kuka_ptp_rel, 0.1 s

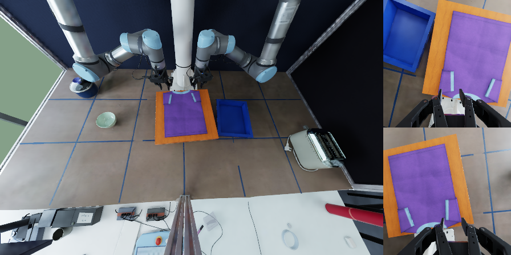R joints 23 -57 128 -118 105 81, 283 -132 227, 0 2 -100, -12 -99 -2, 50. L joints -21 -127 -126 -63 -104 -91, 272 104 227, 0 -3 -100, 25 -97 3, 50. Camera 861 -1 815, -41 7 -91, 5 100 5

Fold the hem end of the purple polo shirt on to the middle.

R: PTP_REL {A1 -0.02, A2 -0.07, A3 -0.03, A4 0.11, A5 -0.01, A6 0.02}
R: GRIP(50.0)
L: PTP_REL {A1 0.01, A2 -0.01, A3 0.05, A4 -0.02, A5 0.02, A6 0.11}
L: GRIP(49.9)
